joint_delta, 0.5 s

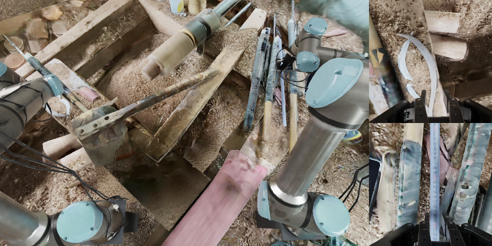R joints 73 -58 95 -132 -88 -10, 670 -446 53, 9 0 -100, 12 99 1, 26. L joints 109 -70 109 -144 -86 -16, 526 732 94, 20 15 -97, -59 80 0, 35. Camera -17 48 968, 42 1 -91, -2 -100 -2

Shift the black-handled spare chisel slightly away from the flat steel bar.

R500507504489500500501 L500500500500500500499
